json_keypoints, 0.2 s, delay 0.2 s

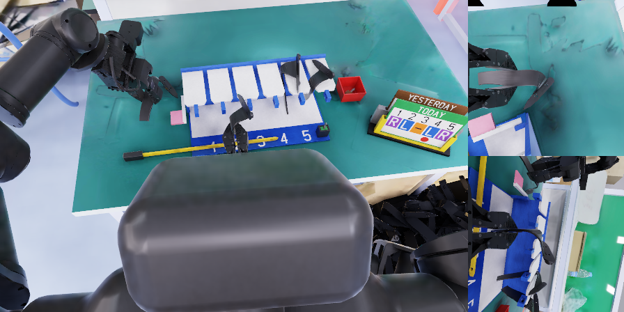R 472 -30 102, 100 3 -7, 4 -99 14, 5. L 619 205 70, 29 -2 -96, -24 -97 -5, 32. Camera 5 4 775, 50 -4 -87, -7 -100 0
{"right": {"points": [352.0, -33.4, 111.2, 471.2, -18.0, 100.5, 472.1, -42.6, 104.0]}, "left": {"points": [584.3, 207.7, 185.2, 612.5, 179.9, 68.9, 624.8, 230.5, 71.5]}}

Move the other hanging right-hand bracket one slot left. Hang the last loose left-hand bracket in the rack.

{"right": {"points": [357.6, 8.0, 110.5, 476.5, 23.1, 99.4, 477.6, 3.3, 101.5]}, "left": {"points": [586.5, 207.1, 189.2, 619.3, 194.4, 74.0, 624.1, 213.8, 75.0]}}
